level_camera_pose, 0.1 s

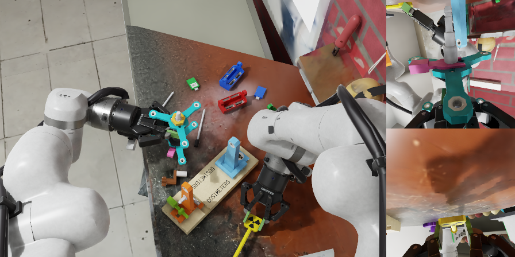R 163 1167 406, -35 68 -64, 87 -1 -49, 40. L -40 989 587, 96 0 -27, 27 1 96, 22. Camera 1208, 0 86 51, 100 0 0
R541792351465568436587499451040 L490747397596500473527501596022

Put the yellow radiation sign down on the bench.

R540794352464568437587500450000 L490747397596500473527501596000
